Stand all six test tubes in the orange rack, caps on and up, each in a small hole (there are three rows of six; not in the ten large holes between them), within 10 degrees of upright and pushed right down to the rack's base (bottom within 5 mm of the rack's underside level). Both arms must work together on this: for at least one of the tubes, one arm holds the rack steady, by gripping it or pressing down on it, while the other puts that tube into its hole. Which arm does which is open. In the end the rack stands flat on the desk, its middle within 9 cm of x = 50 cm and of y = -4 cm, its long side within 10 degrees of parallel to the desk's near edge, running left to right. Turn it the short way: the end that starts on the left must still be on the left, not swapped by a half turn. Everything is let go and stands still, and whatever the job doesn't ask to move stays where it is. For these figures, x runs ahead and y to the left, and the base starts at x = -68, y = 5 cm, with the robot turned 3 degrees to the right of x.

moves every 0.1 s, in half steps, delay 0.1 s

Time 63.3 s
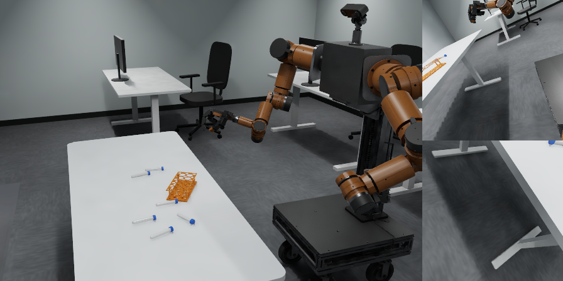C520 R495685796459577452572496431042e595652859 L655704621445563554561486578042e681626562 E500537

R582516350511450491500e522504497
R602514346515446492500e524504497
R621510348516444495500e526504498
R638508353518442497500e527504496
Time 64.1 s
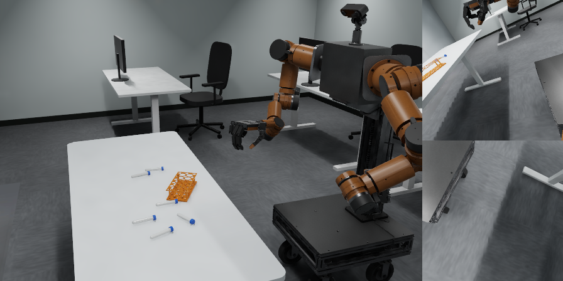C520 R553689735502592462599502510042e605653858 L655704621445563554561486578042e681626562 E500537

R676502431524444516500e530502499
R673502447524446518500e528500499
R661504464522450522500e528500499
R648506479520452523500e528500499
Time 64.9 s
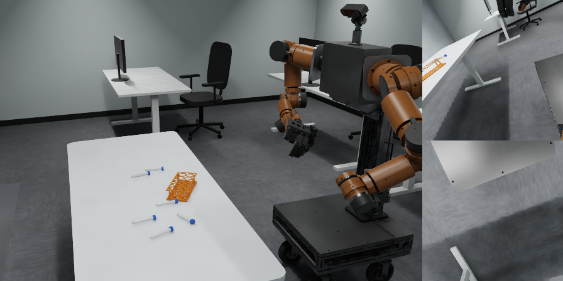C520 R616692723483598494563516576042e617653857 L655704621445563554561486578042e681626562 E500537

R572506513514472521500e520498498
R554506513512478523500e517498499
R541504511509482518500e515498499
R532504510508486513500e511498499
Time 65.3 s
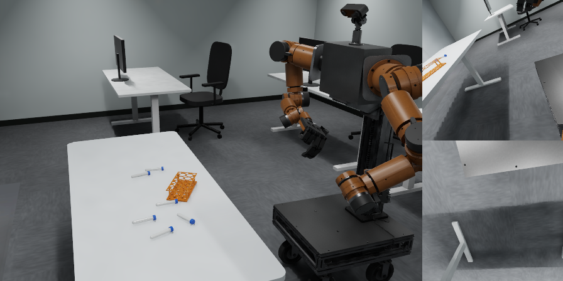C520 R628693726468595498546517587042e620653857 L655704621445563554561486578042e681626562 E500537

R523504507506490508500e511500499
R511500504503496505500e504500499
R506502502e502500501
hold
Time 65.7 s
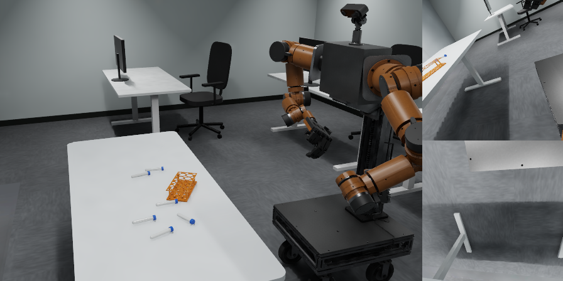C520 R631693727464593499542516589042e622653857 L655704621445563554561486578042e681626562 E500537

hold
hold
hold
E500613
E500613
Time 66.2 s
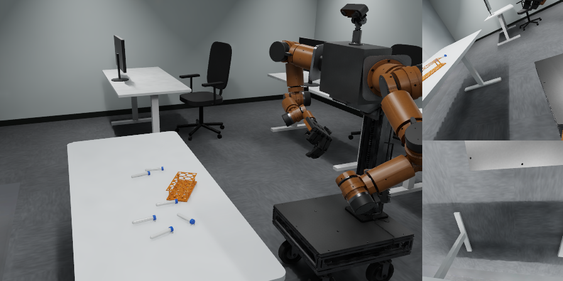C520 R631693727464593499542516589042e622653857 L655704621445563554561486578042e681626562 E500543

E500570
E500518
hold
hold
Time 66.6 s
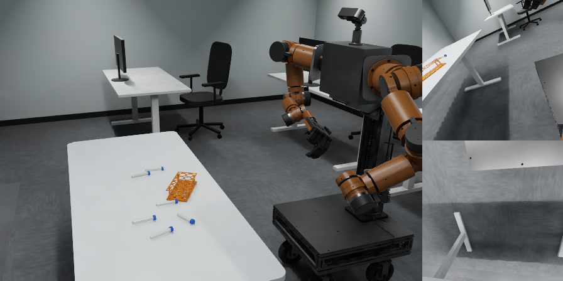C520 R631693727464593499542516589042e621653856 L655704621445563554561486578042e680626562 E500560

B505500499
B510500499
B515499499
B519499499
B520499499
B521499499
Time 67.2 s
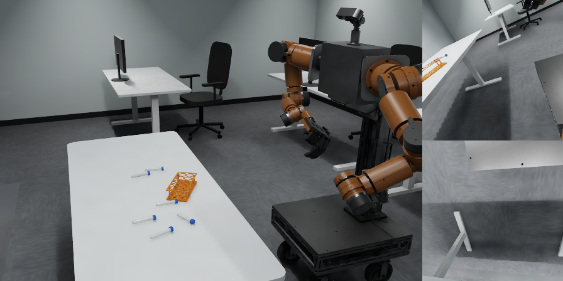C520 R628693726464593499542516589042e618653856 L652704620445563554561486578042e678626561 E500560

B521498499
B521498498
B521498498
B521498498
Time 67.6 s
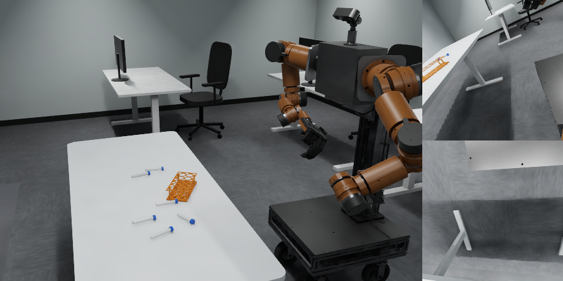C520 R623693724464593500542516589042e614653854 L647704618445563554561486578042e673626559 E500560

B521497499
B521497498
B521497498
B521497498
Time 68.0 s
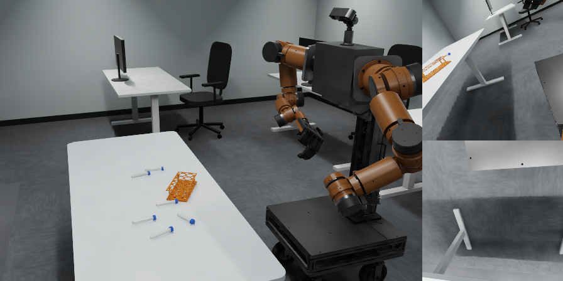C520 R619693723464593500542516589042e609653853 L642704617445563554561486578042e667626558 E500560

B521497499
B521497499
B521497499
B521497498
